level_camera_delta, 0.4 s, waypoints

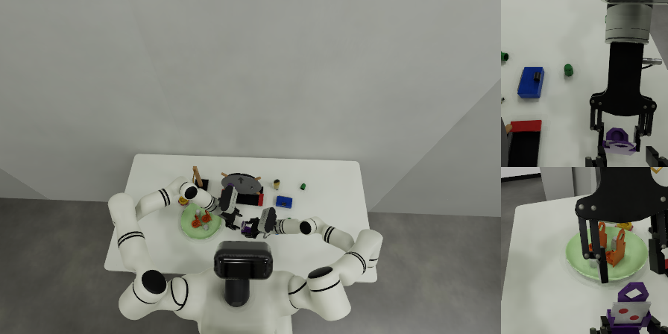R -28 1233 382, -74 65 18, 29 6 96, 45. L -64 1171 393, 51 86 -8, -17 1 -98, 47. Camera 1330, -1 87 49, 100 1 0

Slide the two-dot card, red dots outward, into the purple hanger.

R521466516464535490455 L493484497487447483501
